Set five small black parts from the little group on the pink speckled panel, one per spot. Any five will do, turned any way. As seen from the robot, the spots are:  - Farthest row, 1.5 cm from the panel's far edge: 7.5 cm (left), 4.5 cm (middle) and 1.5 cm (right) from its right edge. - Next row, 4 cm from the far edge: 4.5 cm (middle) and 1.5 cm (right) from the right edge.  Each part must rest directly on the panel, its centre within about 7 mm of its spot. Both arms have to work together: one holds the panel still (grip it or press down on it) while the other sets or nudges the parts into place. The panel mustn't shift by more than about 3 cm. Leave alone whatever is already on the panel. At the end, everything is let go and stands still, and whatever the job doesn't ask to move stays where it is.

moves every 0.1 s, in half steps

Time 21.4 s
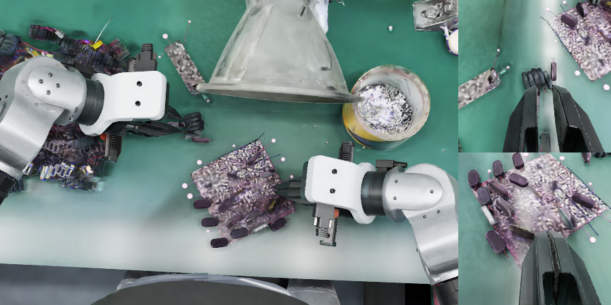C578 R519675278419558511512499599000e565639227 L489669296573568497495501400011e437630254

R502506496 L478514522500506502500
R502506496 L487514511
R502506498 L492510505
R502506498 L494502506
R502506496 L494500504
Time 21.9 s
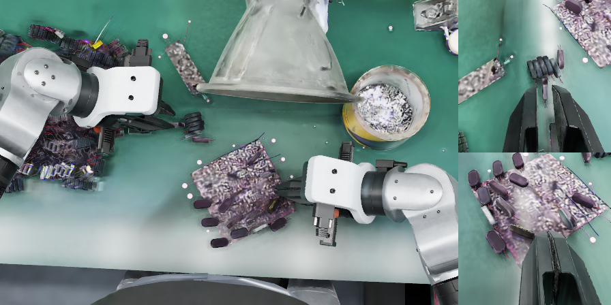C578 R519675278419558511512499599000e565639227 L487672297573568495492501400011e439630255

R502506496 L494500504
R502506498 L496498504
R502506498 L496498504
R502506498 L496498504
R502506496 L496498504
R502506496 L496498504
R502506498 L498498504
R502506498
R502506498
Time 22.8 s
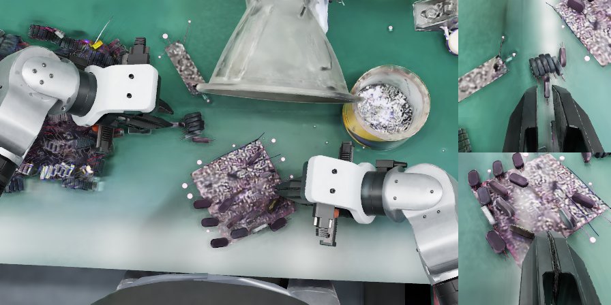C578 R519675278419558511512499599000e565639227 L487671298573569496493501400011e439630255

R502506498
R502506498
R502506496 L500510498
R502506496 L500518496
R502506498 L504522496
R502506498 L506524496
R502506496 L506520496
